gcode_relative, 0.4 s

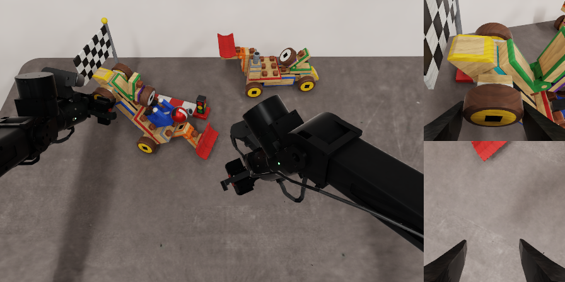R 335 -95 156, 36 23 -91, 42 -90 -6, 49. L 547 228 151, 78 -37 -50, -38 -92 7, 51. Camera 19 -5 714, 58 -3 -81, -4 -100 0

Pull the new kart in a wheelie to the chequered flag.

T1 G91 G1 X0.0 Y0.0 Z0.0 A0.0 B0.0 C0.0 S48.4
T2 G91 G1 X14.9 Y36.9 Z-0.3 A0.0 B0.0 C0.0 S45.0
